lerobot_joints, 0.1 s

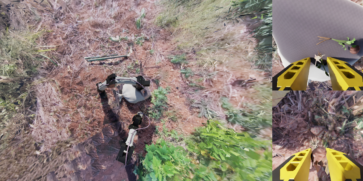R joints 43 99 40 -2 2 3, 262 -109 23, 38 30 -88, 63 -77 0, 34. L joints -24 129 113 -77 -1 -38, 390 177 106, -4 3 -100, 24 -97 -4, 40. Camera 259 -66 1229, 9 19 -98, 91 -43 0
{"right_j1.pos": 43.1, "right_j2.pos": 98.5, "right_j3.pos": 39.8, "right_j4.pos": -2.5, "right_j5.pos": 2.2, "right_j6.pos": 2.9, "right_grip.pos": 36, "left_j1.pos": -23.6, "left_j2.pos": 128.8, "left_j3.pos": 112.6, "left_j4.pos": -76.7, "left_j5.pos": -0.7, "left_j6.pos": -37.6, "left_grip.pos": 43}

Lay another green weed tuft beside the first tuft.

{"right_j1.pos": 43.2, "right_j2.pos": 100.1, "right_j3.pos": 38.8, "right_j4.pos": 0.3, "right_j5.pos": 2.4, "right_j6.pos": 2.9, "right_grip.pos": 0, "left_j1.pos": -23.5, "left_j2.pos": 128.7, "left_j3.pos": 111.3, "left_j4.pos": -73.6, "left_j5.pos": -0.4, "left_j6.pos": -37.6, "left_grip.pos": 44}
